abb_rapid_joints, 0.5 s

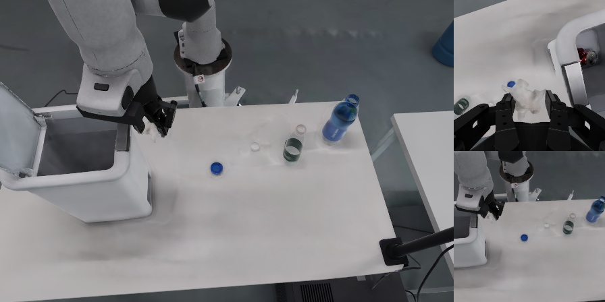R joints 14 10 -44 -97 10 104 -45, 548 -256 381, 3 4 -100, -52 -85 -4, 39. Camera 898 -223 881, -44 16 -88, 33 94 1
MoveAbsJ [14.4,9.7,-43.9,-97.0,9.7,104.2,-45.0], vmax, fine, tool0;
g_MoveTo 39.2;

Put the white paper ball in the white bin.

MoveAbsJ [-1.5,20.5,-45.8,-82.7,14.6,96.9,-48.1], vmax, fine, tool0;
g_MoveTo 0.1;
